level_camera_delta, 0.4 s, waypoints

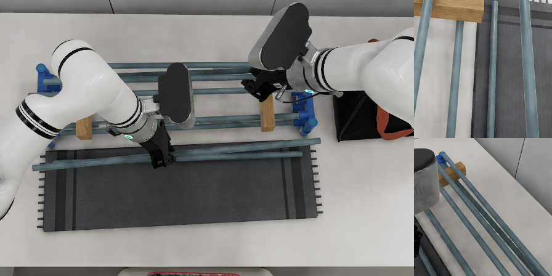R 96 727 297, -41 86 29, 54 -3 84, 20. L -54 825 180, 28 95 -12, 9 -15 -98, 12. Camera 981, 2 97 25, 100 -2 0

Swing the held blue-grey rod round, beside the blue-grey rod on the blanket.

R498545513514454484499 L499569493519504502488
